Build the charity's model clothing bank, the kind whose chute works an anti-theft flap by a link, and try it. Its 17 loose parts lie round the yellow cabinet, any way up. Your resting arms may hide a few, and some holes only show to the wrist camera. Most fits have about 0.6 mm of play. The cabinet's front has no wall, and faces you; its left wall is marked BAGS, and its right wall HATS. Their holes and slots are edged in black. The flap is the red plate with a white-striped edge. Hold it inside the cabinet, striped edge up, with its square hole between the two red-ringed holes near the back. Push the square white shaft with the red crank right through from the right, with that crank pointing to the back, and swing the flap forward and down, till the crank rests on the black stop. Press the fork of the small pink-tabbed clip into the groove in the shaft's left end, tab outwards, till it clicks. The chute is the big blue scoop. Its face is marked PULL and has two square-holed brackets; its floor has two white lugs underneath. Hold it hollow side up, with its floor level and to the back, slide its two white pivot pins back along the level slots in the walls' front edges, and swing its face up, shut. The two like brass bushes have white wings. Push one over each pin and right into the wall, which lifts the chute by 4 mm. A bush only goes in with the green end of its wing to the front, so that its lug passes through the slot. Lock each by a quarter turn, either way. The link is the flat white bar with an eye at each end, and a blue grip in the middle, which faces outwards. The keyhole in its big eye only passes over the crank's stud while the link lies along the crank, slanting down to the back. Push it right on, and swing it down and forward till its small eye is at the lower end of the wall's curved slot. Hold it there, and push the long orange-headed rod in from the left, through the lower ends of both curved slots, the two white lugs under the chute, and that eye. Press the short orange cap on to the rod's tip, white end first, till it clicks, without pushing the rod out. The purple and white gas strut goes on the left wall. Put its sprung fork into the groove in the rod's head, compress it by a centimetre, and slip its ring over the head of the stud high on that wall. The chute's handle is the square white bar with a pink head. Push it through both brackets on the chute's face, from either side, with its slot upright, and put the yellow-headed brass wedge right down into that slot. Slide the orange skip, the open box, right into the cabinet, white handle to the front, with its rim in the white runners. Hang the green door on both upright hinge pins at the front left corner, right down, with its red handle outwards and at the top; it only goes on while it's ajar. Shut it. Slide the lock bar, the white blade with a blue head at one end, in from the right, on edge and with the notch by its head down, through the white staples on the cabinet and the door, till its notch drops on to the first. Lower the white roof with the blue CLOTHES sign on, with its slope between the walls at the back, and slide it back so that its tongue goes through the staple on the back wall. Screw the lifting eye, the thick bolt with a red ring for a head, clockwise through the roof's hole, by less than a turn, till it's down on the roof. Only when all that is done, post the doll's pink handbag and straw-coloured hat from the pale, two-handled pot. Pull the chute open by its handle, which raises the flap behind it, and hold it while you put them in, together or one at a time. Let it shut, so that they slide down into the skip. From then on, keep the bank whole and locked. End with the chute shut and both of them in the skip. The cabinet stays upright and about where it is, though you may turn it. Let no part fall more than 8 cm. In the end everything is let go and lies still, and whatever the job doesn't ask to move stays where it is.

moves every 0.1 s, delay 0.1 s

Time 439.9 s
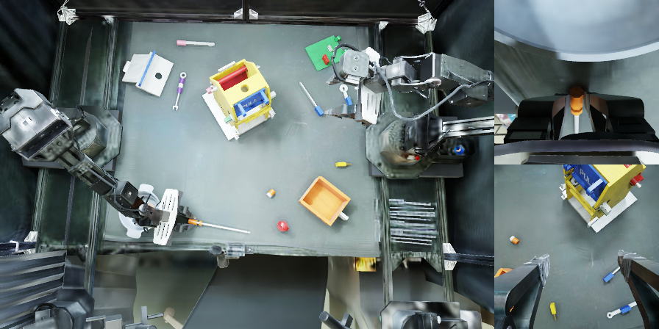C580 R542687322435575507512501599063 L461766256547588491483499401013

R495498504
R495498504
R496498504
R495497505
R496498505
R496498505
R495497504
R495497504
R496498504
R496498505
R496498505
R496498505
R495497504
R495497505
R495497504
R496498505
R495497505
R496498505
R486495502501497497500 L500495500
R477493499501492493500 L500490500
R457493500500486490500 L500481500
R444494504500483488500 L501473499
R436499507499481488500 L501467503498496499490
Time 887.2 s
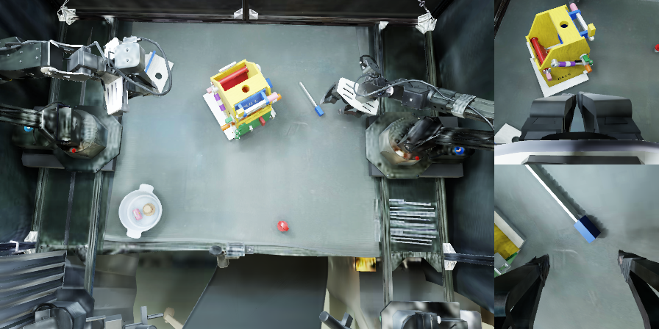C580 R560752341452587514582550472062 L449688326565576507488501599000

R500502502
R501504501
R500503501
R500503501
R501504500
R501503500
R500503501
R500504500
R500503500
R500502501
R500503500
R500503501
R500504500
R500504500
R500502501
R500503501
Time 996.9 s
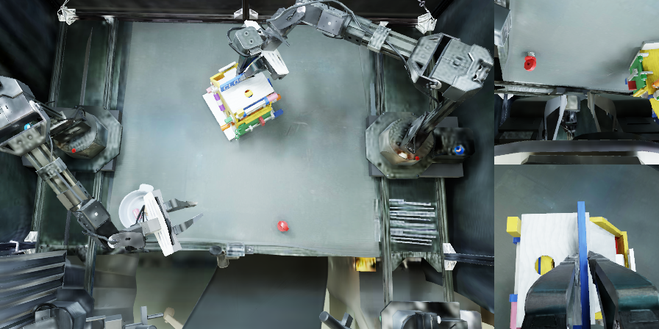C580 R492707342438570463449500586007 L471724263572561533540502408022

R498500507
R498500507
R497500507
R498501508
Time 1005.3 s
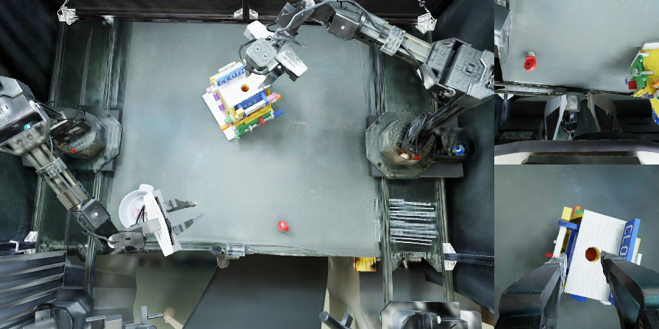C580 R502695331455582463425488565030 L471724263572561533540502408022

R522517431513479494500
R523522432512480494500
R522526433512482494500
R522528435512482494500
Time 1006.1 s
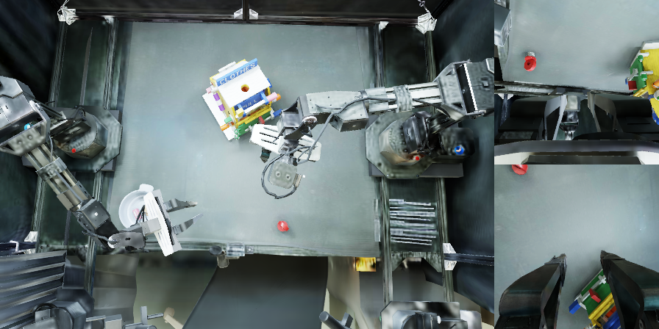C580 R514709286480594474404486522030 L471724263572561533540502408022

R522546443513481493500
R521548446514481493500
R521551449514480493500
R520551450514478493500
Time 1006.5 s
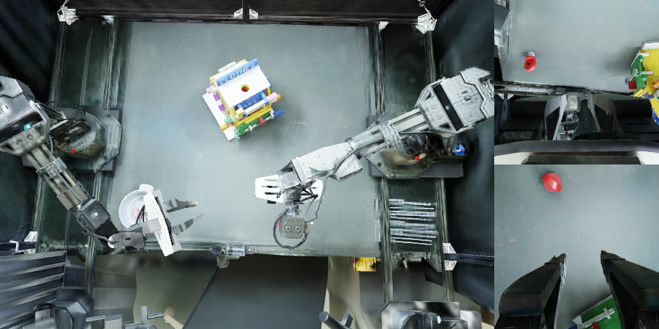C580 R520724266492599485400491499030 L471724263572561533540502408022

R515543461512481495500
R512537471511483496500
R506522484507490498500
R504509492503494499500
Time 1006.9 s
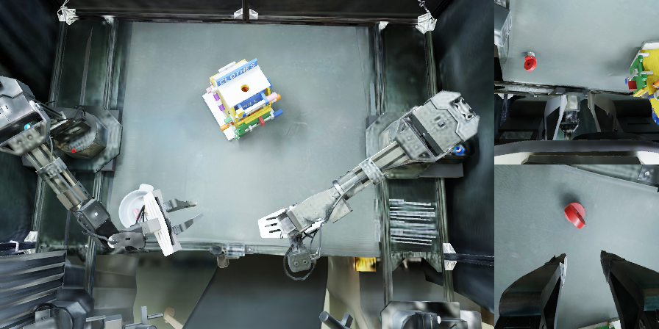C580 R524739254500600497402499479030 L471724263572561533540502408022

R503501497501497500500
R504500498
R504500499501497500500
R504500498
R503500498
R503500498
R504500499
R503500499
R503500498
R504500498
R503500498
R503500498
R504500498
R503500499
R504500498
R503500498
R503500498
R503500499
R503500499
R504500498
R504500498
R504501499
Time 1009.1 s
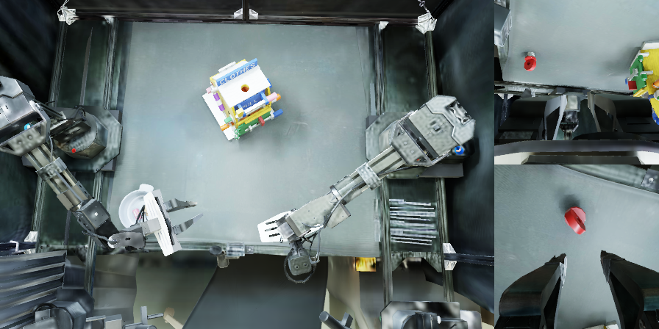C580 R524740253500600498403500477030 L471724263572561533540502408022

R503500499
R503500499 L502497511494493500500
R504500498 L503493522488486499500
R504500497 L504487539478475498500
R504500498 L505483551472468497500
R504500498 L502483555470465496500
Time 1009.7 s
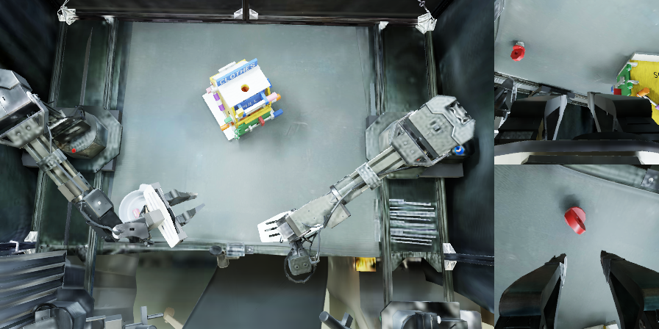C580 R524740253500600498403500477030 L471721271566566535557486419022

R503500499 L499484554469464495500
R504501498 L495484550469464495500
R504500498 L492484548469464494500
R504500498 L489485545469464494500
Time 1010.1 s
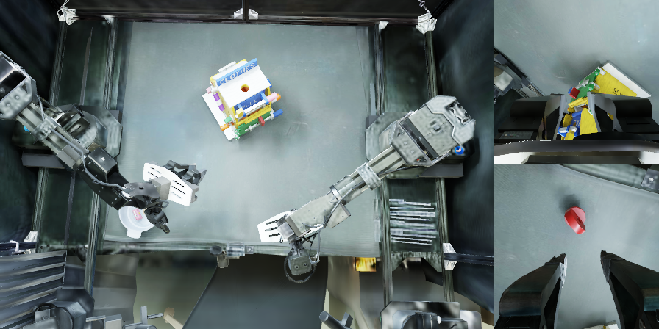C580 R524740253500600498403500477030 L471715290555576535582458461022

R504500498 L488485542469464493500
R504500499 L486485540470464492500
R504500498 L485484537470465491500
R503500498 L484483532469465491500
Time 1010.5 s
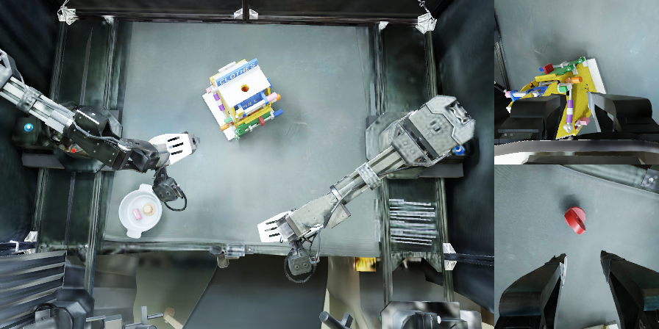C580 R524740253500600498403500477030 L467709305549583528582446517022

R503500499 L484483530469465490500
R504500498 L482482528470465489500
R505501498 L482480526470465489500
R504500498 L481480523469466488500
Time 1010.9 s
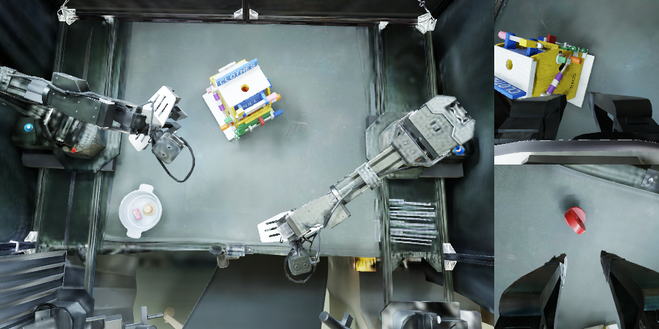C580 R524740253500600498403500477030 L460702316549585519556453568022

R504500498 L482478521469466487500
R504500498 L482477518469466486500
R504500498 L482476517469467486500
R503500498 L485480512474473488500
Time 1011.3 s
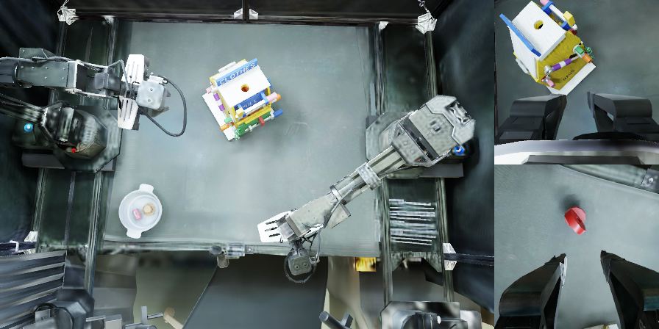C580 R524740253500600498403500477030 L453693323558581510513479597022

R504500498 L488484509479479490500
R504500498 L495492503488489495500
R504501499 L500499501494495498500
R504500498 L503503500497498500500
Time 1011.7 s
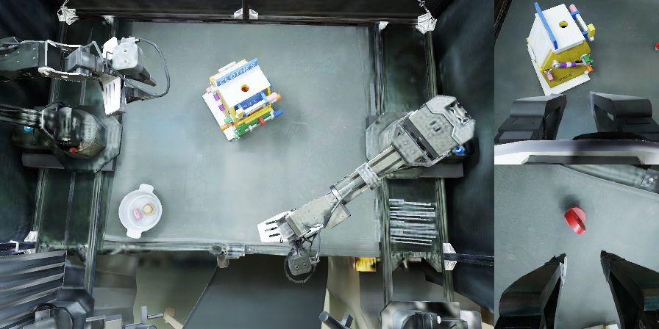C580 R524740253500600498403500477030 L449687326565576507490500599022

R504500498 L503504500
R504500498 L504503500
R504501498 L504504500
R504500499 L504504500
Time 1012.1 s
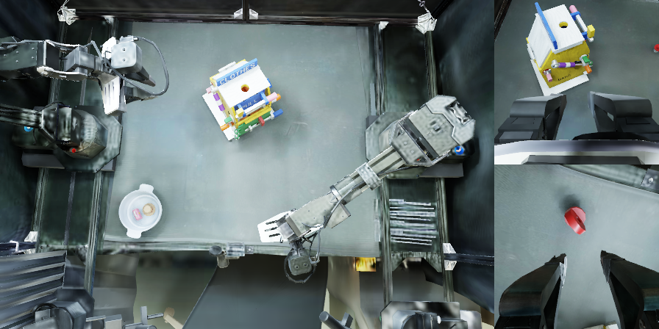C580 R524740253500600498403500477030 L448687326565576507489501599022

R504500499 L504504500
R503500498 L503504500
R504500498 L503504500
R503500499 L504504500
R504500498 L503504500
R504500498 L504504500
R504500499 L504504500
R504500497 L504504500
R503500498 L503504500
R502500500 L504504500
R502501501 L503503500
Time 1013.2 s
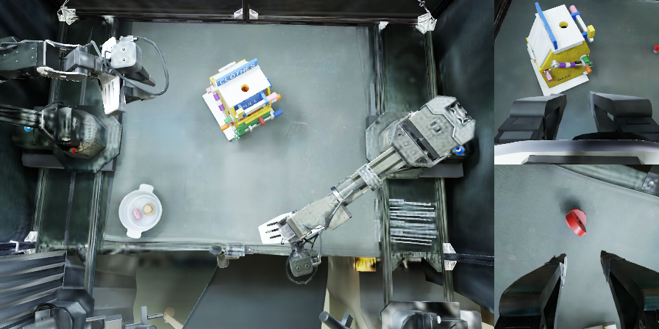C580 R524740252500600499403500476030 L448687326565575507489501599022

L503504500
R502501501 L504504500
L504504500
L504504500
R502500501 L504504500
L504504500
L503504500
R503507499500482500500 L504504500
R504515499500464499500 L503503501
R504519497499454500500 L503504500
R505521497499453499500 L503504500
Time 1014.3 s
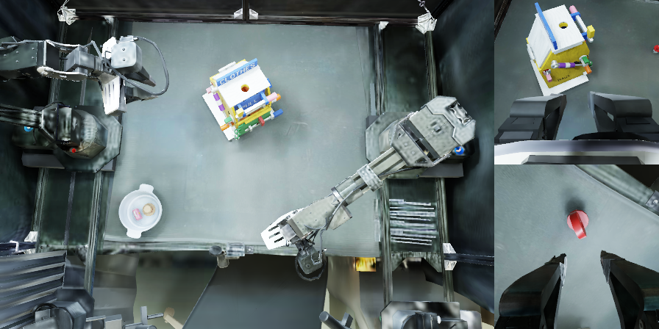C580 R525742252500600499414500448030 L449687326565575507489501599022

R504517499500471499500 L503504500
R503511500500490499500 L503504500
R502507500 L503504500
R502504500 L502502500
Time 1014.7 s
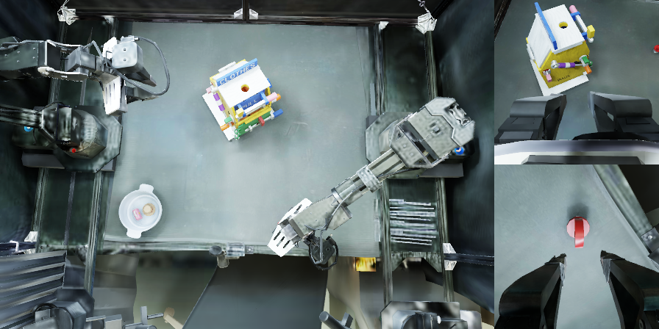C580 R526746251500600498436499423030 L449687326565576506488501599022

R502504501
R502504501
R502504500
R502504500
R502503501
R502504500
R502504500
R502504501
R502504500
R502503500
R501503500
R502503500
R502504500
R502504500
R503503500
R501503500
R502503500
R502504500
R502503500
R502503500
R501503500
R501513500501501498500
R501520501
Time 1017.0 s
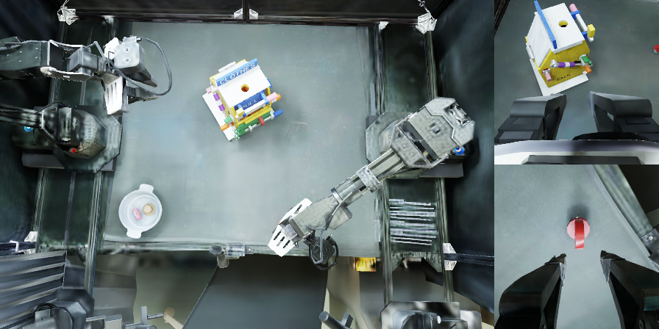C580 R526747251500600498436499423030 L449688326565576506488502599022

R501522501501502498500
R501516502
R502515501
R502514501
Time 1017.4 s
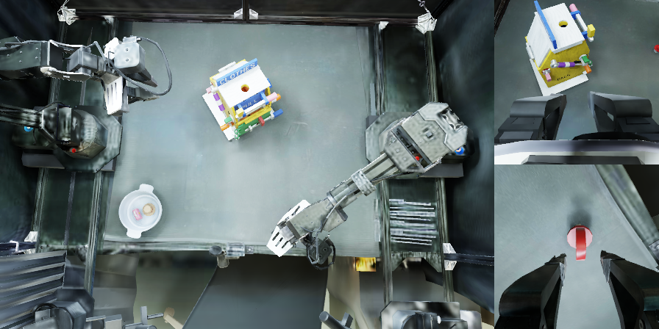C580 R526752251502600499436500423030 L449688326565576506488502599022

R501514501500503499500
R502513502500503499500
R502509502
R501509502
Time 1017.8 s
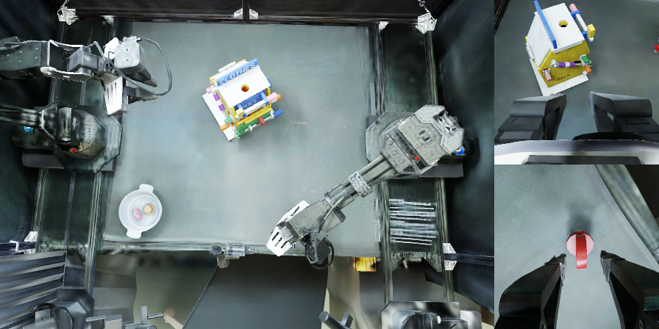C580 R526756251502600499435500424030 L449688326565576506488502599022

R501510502
R501511502
R501508503
R502506502
